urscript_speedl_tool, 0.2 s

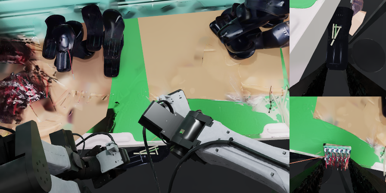R 37 781 212, 7 91 41, 92 -22 32, 54. L -158 909 138, 60 78 20, 36 -4 -93, 43. Camera 850, -9 93 36, 100 9 0

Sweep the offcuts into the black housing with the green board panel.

speedl(in_tool([-0.012, 0.051, 0.009, 0.00, -0.08, -0.03]), a=5) # right
rq_move(217) # right
speedl(in_tool([0.000, 0.000, 0.000, 0.00, 0.00, 0.00]), a=5) # left
rq_move(255) # left
